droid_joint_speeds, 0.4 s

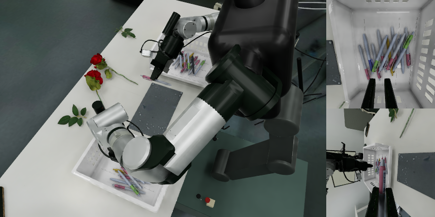R joints -26 -39 29 -117 -62 49 -42, 305 -1 235, 24 78 -57, -2 -58 -81, 10. L joints -47 64 -50 -90 69 74 -122, 307 319 122, -14 2 -99, 5 100 1, 15. Camera 38 609 1007, 19 -52 -84, -94 -35 0

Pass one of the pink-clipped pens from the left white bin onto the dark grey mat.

[0.00, 0.00, 0.00, 0.00, 0.00, 0.00, 0.00, 1.00, 0.20, -0.60, -0.09, 0.32, -0.42, -0.20, -0.58, 0.83]
